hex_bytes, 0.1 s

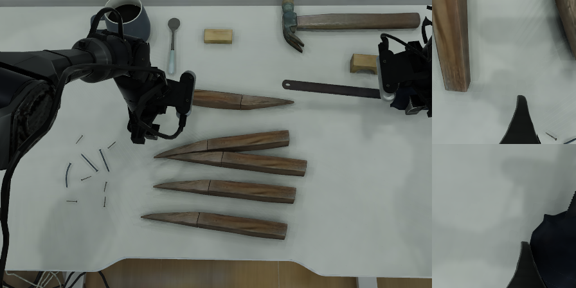R 337 779 440, -2 100 0, -11 0 99, 47. L -141 780 396, 5 100 -1, -13 0 -99, 49. Camera 842, -3 91 41, 100 3 0

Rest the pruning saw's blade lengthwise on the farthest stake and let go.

95A82A80C80A7E880EF8A70C8F27E87FA7E97E3837
